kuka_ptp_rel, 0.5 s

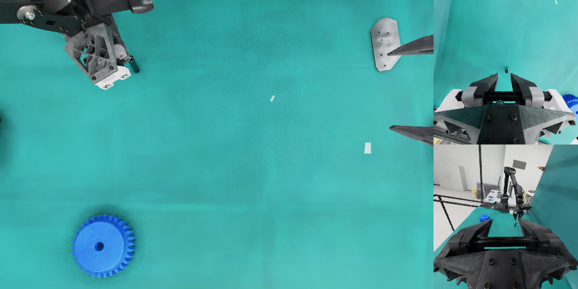R joints 0 -55 68 3 -13 -13, 0 -182 298, 0 100 -3, 98 1 18, 70. L joints 24 -5 41 -1 35 1, 142 161 84, 13 -29 -95, -91 -41 0, 31. Camera -133 2 686, 20 1 -98, 0 -100 -1

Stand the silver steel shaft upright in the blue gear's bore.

L: PTP_REL {A1 0.03, A2 -0.10, A3 0.24, A4 -0.02, A5 -0.22, A6 0.05}
L: GRIP(29.7)
